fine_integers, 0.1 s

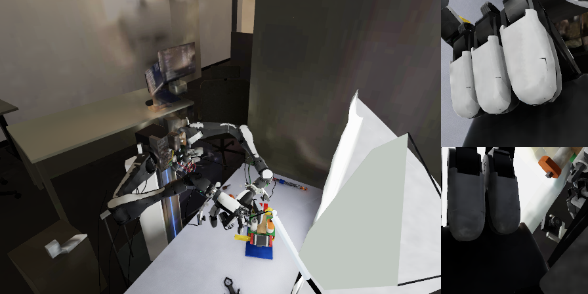R 434 -201 277, 12 11 -99, -98 -13 -14, 90, tips 28 132 76, 31 15 84, 22 77 10, 38 76 -3, 52 74 -17. L 491 -51 197, 52 -40 -76, -61 -79 0, 28, tips 33 -95 74, 33 -41 76, 21 -71 12, 35 -70 -1, 51 -70 -13. Camera 782 -809 1092, -45 72 -53, 85 53 0
43429,-20058,27652,-22429,19618,-335,8971,2818,13180,7643,3140,1541,8387,2229,7732,970,3823,7569,-314,5178,7407,-1740,49052,-5139,19685,26073,-8830,9684,2794,3268,-9548,7425,3341,-4097,7611,2123,-7090,1166,3549,-6993,-70,5112,-6957,-1263

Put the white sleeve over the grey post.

43427,-20075,27650,-22435,19632,-348,9195,2822,13139,7653,3155,1605,8388,2233,7733,977,3827,7570,-309,5179,7407,-1739,49089,-5160,19668,26077,-8826,9687,0,3271,-9553,7424,3341,-4089,7614,2126,-7090,1169,3555,-6993,-61,5112,-6957,-1263
